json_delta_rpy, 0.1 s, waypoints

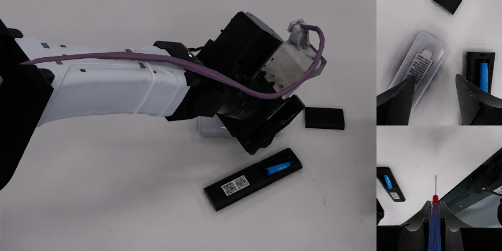R 166 -272 125, -7 11 -99, -89 -45 1, 13. L 289 -107 41, 32 -58 -75, -88 -47 -1, 55. Camera -124 7 696, 53 -1 -85, -2 -100 0

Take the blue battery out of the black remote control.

{"right": {"position": {"x": -0.2, "y": 0.0, "z": -0.1}, "rotation": {"roll": 0.3, "pitch": 0.0, "yaw": -0.2}, "grip": 0.00}, "left": {"position": {"x": -50.4, "y": -16.8, "z": 30.0}, "rotation": {"roll": -5.5, "pitch": -3.1, "yaw": -5.3}}}
